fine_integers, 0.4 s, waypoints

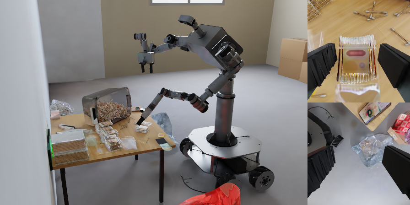R 247 -479 331, -8 1 -100, 64 -77 -6, 72. L 450 -29 82, 45 -34 -82, -60 -80 0, 65. Camera 988 1742 901, -32 -88 -34, -94 34 0
24664,-47937,33123,-29151,-10622,1045,7200,45000,-2853,8200,26827,-8968,8395,6497

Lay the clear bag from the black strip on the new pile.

24661,-47928,33118,-29174,-10604,1027,7104,45216,-4218,5454,26817,-9007,8415,6313
